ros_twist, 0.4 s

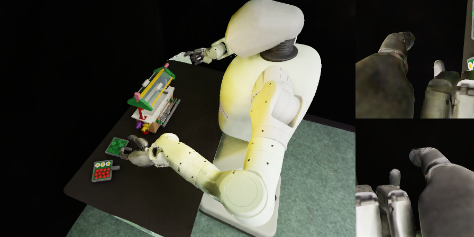R 488 -404 183, 84 54 -5, -32 58 75, 26, tips -32 -79 199, -27 -109 198, -15 -76 100, 4 -80 92, 22 -87 79. L 500 348 181, 81 -55 -20, 29 67 -68, 47, tips -38 78 197, -37 135 197, -12 79 98, 5 80 91, 24 86 80. Camera 148 690 863, 22 -61 -76, -94 -34 0

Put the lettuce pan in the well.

right_twist: {linear: {x: 0.000, y: 0.000, z: 0.000}, angular: {x: 0.00, y: 0.00, z: 0.00}}
right_gripper: {position: 0.028}
right_thumb: {thumb_x: 0.000, thumb_y: 0.000, thumb_z: 0.000}
right_index: {index_x: 0.000, index_y: 0.000, index_z: 0.000}
right_middle: {middle_x: 0.000, middle_y: 0.000, middle_z: 0.000}
right_ring: {ring_x: 0.000, ring_y: 0.000, ring_z: 0.000}
right_little: {little_x: 0.000, little_y: 0.000, little_z: 0.000}
left_twist: {linear: {x: -0.006, y: 0.033, z: -0.038}, angular: {x: -0.49, y: 0.28, z: 0.38}}
left_gripper: {position: 0.041}
left_thumb: {thumb_x: 0.003, thumb_y: 0.006, thumb_z: -0.002}
left_index: {index_x: 0.003, index_y: -0.009, index_z: -0.001}
left_middle: {middle_x: 0.000, middle_y: 0.000, middle_z: 0.000}
left_ring: {ring_x: 0.000, ring_y: 0.000, ring_z: 0.000}
left_little: {little_x: 0.000, little_y: 0.000, little_z: 0.000}
